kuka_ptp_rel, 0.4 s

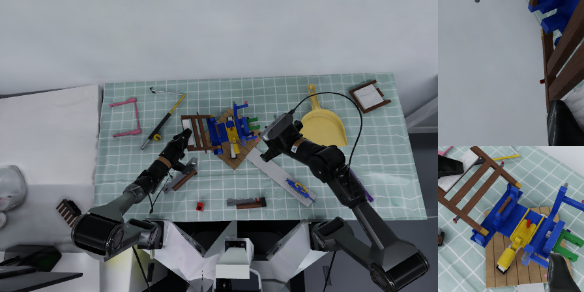R joints 29 64 -61 17 41 -22, 275 -96 307, 55 53 -64, 70 -71 1, 22. L joints -15 80 -19 19 -39 99, 328 161 165, 83 -45 -33, -10 46 -88, 15. Camera 0 -11 1062, 30 6 -95, 1 -100 -6

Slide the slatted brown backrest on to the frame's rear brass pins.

R: GRIP(22.7)
L: PTP_REL {A1 -0.65, A2 -0.61, A3 0.62, A4 -0.97, A5 0.10, A6 0.53}
L: GRIP(0.0)
